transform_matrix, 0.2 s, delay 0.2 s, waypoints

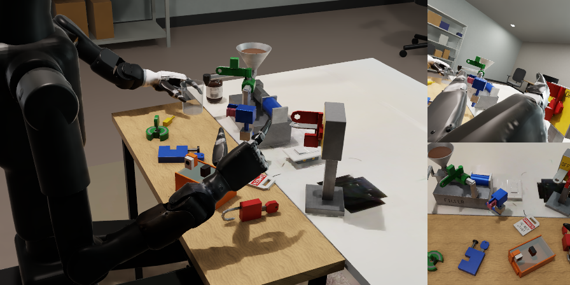R 403 -187 222, 53 78 32, 70 -62 35, 97, tips 18 62 173, 19 170 183, 6 91 124, -9 97 116, -31 110 118. L 502 346 61, 40 -82 -42, 90 43 0, 68, tips -14 81 165, -13 164 170, -3 111 116, 11 112 111, 34 113 109. Camera -107 -1126 768, 37 79 -48, 91 -42 0
right matrix: -0.470 0.703 0.534 0.403 -0.037 -0.620 0.784 -0.187 0.882 0.348 0.317 0.222; gripper: 0.097; thumb: 0.018 0.062 0.173; index: 0.019 0.170 0.183; middle: 0.006 0.091 0.124; ring: -0.009 0.097 0.116; little: -0.031 0.110 0.118
left matrix: -0.179 0.901 0.396 0.502 0.378 0.434 -0.817 0.346 -0.908 0.003 -0.419 0.061; gripper: 0.068; thumb: -0.014 0.081 0.165; index: -0.013 0.164 0.170; middle: -0.003 0.111 0.116; ring: 0.011 0.112 0.111; little: 0.034 0.113 0.109

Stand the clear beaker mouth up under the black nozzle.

left matrix: -0.177 0.900 0.398 0.504 0.375 0.436 -0.818 0.346 -0.910 0.004 -0.415 0.063; gripper: 0.022; thumb: -0.014 0.080 0.165; index: -0.013 0.165 0.170
